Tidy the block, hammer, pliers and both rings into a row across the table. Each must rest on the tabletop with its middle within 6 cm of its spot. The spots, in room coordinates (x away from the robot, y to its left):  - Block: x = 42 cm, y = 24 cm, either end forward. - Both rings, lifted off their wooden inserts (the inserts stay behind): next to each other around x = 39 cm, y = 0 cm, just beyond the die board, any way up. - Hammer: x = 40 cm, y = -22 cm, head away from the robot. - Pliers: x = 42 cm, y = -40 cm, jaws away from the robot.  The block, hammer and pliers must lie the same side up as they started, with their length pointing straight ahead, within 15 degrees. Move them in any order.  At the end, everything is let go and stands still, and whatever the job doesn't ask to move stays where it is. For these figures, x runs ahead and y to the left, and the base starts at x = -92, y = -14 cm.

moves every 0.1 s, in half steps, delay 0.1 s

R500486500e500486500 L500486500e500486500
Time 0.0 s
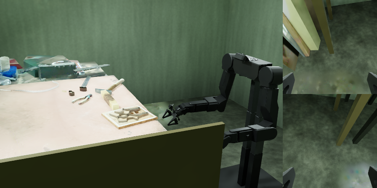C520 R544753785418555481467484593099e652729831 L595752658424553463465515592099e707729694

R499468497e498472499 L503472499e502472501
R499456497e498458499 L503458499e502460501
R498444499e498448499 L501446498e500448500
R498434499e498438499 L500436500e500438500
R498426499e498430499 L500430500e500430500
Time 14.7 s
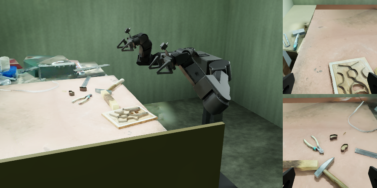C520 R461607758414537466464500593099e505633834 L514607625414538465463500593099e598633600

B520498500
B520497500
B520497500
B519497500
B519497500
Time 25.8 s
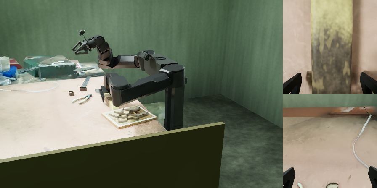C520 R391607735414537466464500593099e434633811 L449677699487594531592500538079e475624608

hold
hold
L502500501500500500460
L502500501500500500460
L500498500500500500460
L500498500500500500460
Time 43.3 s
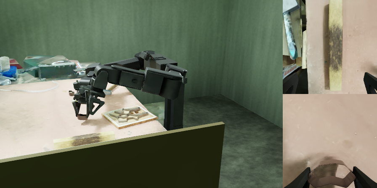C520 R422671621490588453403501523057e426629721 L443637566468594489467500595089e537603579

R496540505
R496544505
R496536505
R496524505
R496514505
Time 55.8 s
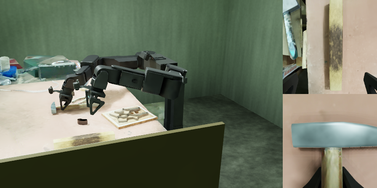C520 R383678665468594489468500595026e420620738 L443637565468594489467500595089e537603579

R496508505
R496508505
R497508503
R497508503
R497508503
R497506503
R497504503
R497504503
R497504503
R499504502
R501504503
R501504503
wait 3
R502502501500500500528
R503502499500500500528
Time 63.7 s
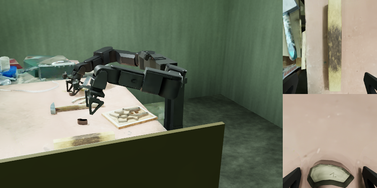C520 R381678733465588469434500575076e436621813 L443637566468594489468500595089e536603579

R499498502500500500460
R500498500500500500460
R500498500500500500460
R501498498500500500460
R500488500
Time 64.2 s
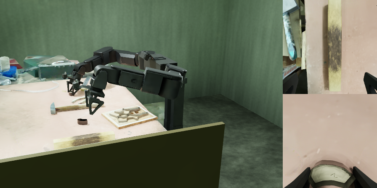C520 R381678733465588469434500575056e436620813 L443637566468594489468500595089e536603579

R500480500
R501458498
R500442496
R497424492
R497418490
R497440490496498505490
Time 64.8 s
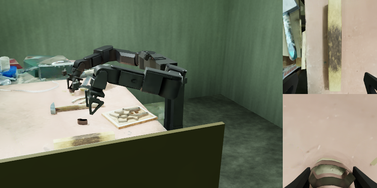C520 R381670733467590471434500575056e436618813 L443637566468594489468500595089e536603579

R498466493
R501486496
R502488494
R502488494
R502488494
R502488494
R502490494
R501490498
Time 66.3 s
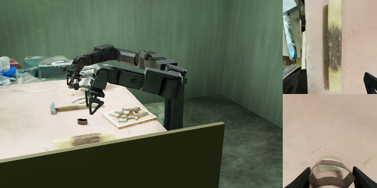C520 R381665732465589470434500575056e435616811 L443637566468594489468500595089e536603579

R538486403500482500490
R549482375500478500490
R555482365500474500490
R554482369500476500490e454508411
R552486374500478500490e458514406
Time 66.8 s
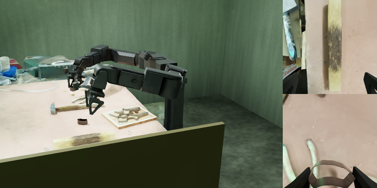C520 R390661709470589465424500565056e428615798 L443637566468594489468500595089e536603579

R554496369498476499490
R552510374501478498490
R544510378501480498490
R541512379503482499490
R542512377503482499490
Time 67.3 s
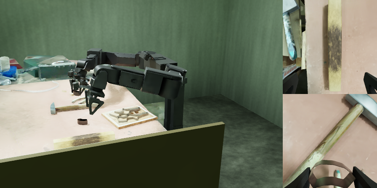C520 R405658674478588459412500547056e420615770 L443637566468594489468500595089e536603579

R545510376500482500490e493516381
R540510376500482500490e501518384
R545514376501482496490
R540512376501484498490
R531518394501488498490
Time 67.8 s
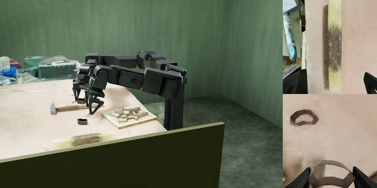C520 R417659645486588455405500530056e419617745 L443637566468594489468500595089e536603579

R522526412503492499490
R504552452
R495574481
R495580502
R493566506e498546499
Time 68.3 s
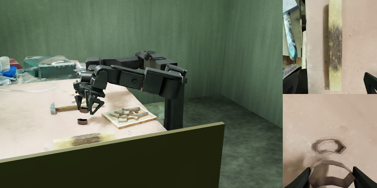C520 R423666629489588454403501523056e423621729 L443637566468594489468500595089e537603579

R492544503e497536501
R497540501
R493534501
R493534501
R495528502
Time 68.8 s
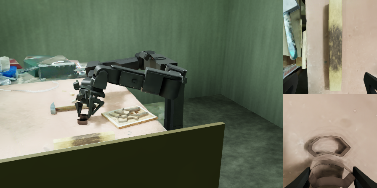C520 R422675629489588454403500523056e423627729 L443637566468594489467500595089e537603579

R494522504
R494516504
R494514504
R494514504
R494514504
R497512503
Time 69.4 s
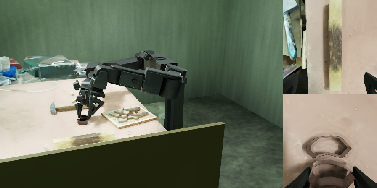C520 R422677630489588455403501524056e423628729 L443637566468594489467500595089e537603579

R497506501
hold
hold
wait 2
R500500500500498500514
R500500500500498500511
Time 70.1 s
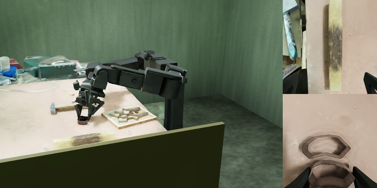C520 R422678630489589455403500524056e423629729 L443637566468594489467500595089e537603579

R500500500500500500510
hold
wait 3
R502474501
R502452501
R501432496
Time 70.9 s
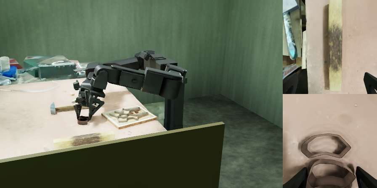C520 R422678631490590457403501524065e423627729 L443637566468594489467500595089e537603579

R501416492
R501406498
R502404505
R495424552504506500500
R483450601514512497500
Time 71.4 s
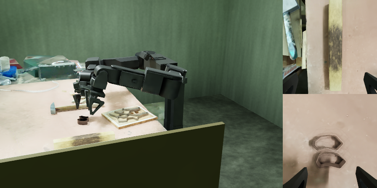C520 R422660633489591459403500526065e422619733 L443637566468594489467500595089e537603579

R474476630517514494505
R476482630517514496505
R486480626519512497505
R488482627519510495500e503442594
R484484627517512494500e509440596
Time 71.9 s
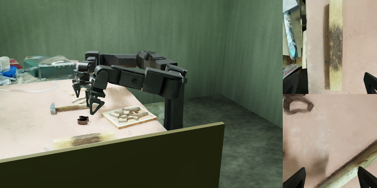C520 R417658663492597476408502538071e419613752 L443637565468594489467500595089e537603579

R472482635520516497500
R480488632520514493505
R483492629518514492505
R483498624516512493505e526464590
R481506622514512493500e532460588
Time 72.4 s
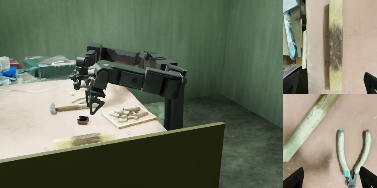C520 R411658695498600494414501550076e422606775 L443637565468594489467500595089e537603579

R482520598510508497500
R491536570
R502526533
R507512514e505488504
R504496500e504480495
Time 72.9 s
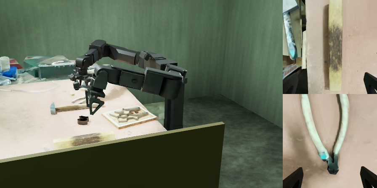C520 R408665714501600499416502555077e426604789 L443637566468594489468500595089e537603579

R502488501
R503488497
R503488497
R503490497
R501492498
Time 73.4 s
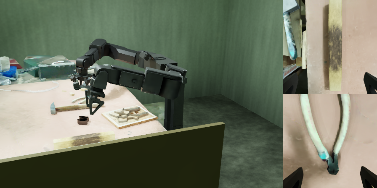C520 R408664714501600500416501555077e427602789 L443637566468594489468500595089e536603579

R500496500
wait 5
R504514500
R506528500
R507544503e497494486
R506560507e495492481
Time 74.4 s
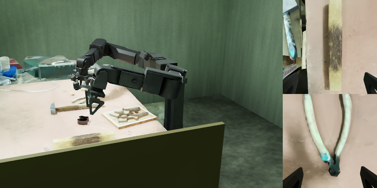C520 R408666713499600497416501554077e427602789 L443637566468594489468500595089e536603579

R502556512510500497500
R502542501
R502538494
R503544503
R501530503e497496486
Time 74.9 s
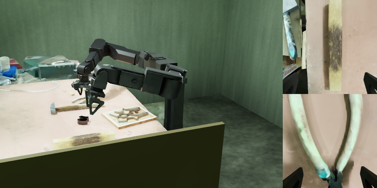C520 R409676714500600499416500554077e426603786 L443637566468594489468500595089e536603579

R502514501e500488489
hold
R496498499
R496500499
R496498499
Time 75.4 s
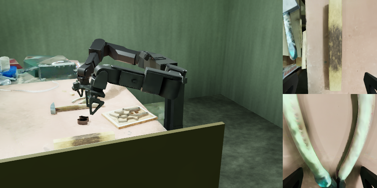C520 R410679715501600501416501554077e425603785 L443637566468594489468500595089e536603579

R496498499
R496498499
hold
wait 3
R500500500500500500460
R500500500500500500460
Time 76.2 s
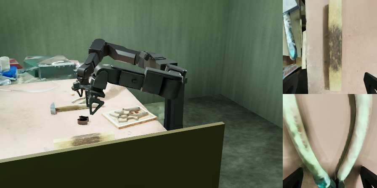C520 R409679714501600501416500554070e425603785 L443637566468594489468500595089e536603579

R500500500500500500460
R502500501500500500460
R502500501500500500460
R502498501500500500460
R502490501
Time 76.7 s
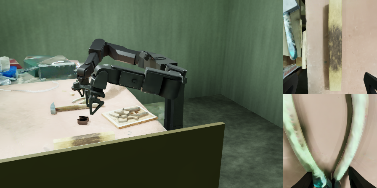C520 R409679714501600501416500554046e425602785 L443637566468594489468500595089e536603579

R502480501
R500460500
R498444499
R495430496e522444504
R496424494e524440505
R492448499498500506490
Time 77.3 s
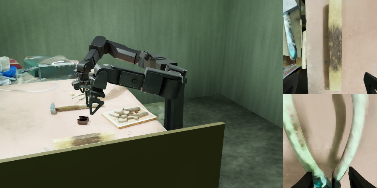C520 R410670715502600501416501554046e427597785 L443637566468594489468500595089e536603579

R496482499
R499496502
hold
hold
hold
hold
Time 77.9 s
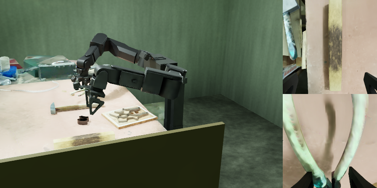C520 R409666714500600501416500554046e429593786 L443637566468594489468500595089e536603579

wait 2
R487494499502476505490
R475490497504450510490
R466490499504446512490
R463492500504446512490
R463492500502446512490e501488492
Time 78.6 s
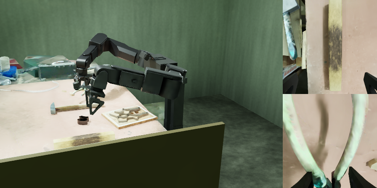C520 R405664713493600501402493519046e429593785 L443637566468594489468500595089e536603579

R461490500501448513490e501488492
R460488499500448515490
R464480492497446514490
R463480490495446513490
R467482487493444512490
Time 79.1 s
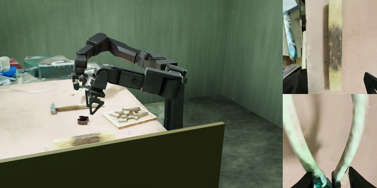C520 R397663714483598495408483466046e428593785 L443637566468594489468500595089e536603579

R467488487493444508490
R468488487493444506490
R465488486494446504490
R471488482492444499490
R471488476493444497490
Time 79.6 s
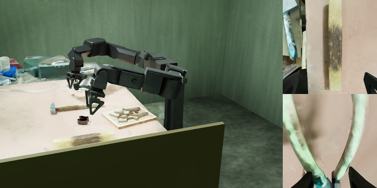C520 R387662715483597485447478418046e426599784 L443637566468594489468500595089e536603579

R480490468490444492490
R484478481505430498490
R486476492518420503490e527376438
R485492511535434505490
R479508509532446500490
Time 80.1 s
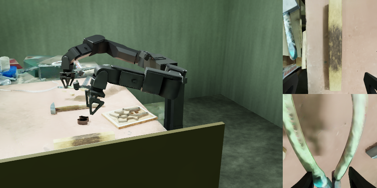C520 R382660710498598478491478403045e426594776 L443637566468594489468500595089e536603579

R472520506533452504490
R469518503529456509490
R480534501515474506490e487528480
R489556500506494502490e478548500
R507570494
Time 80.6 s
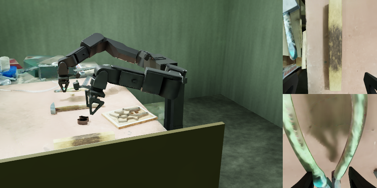C520 R377669709498600500528500404045e425592763 L443637566468594489468500595089e536603579

R504562506
R498532506
R497518503
R499510504e495520513
R499502504e495516513
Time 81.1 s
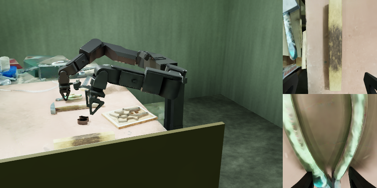C520 R377679709500600501528501404045e422600763 L443637566468594489468500595089e536603579

R503502503
R500502504
R503502503
R502502505
R501502503
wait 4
R501502503502500501526
R501502503502500501526
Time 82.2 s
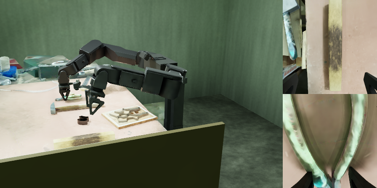C520 R377679710500600500528500404046e422601764 L443637566468594489468500595089e536603579

R502502501500500500523
R500494500499500502505
R501494498
R501496498
R501494496
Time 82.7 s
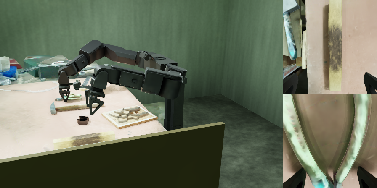C520 R377680710500600500527500404069e422601765 L443637566468594489468500595089e536603579

R501472498
R501450498
R497432497
R492426499
R494422500
R495416502
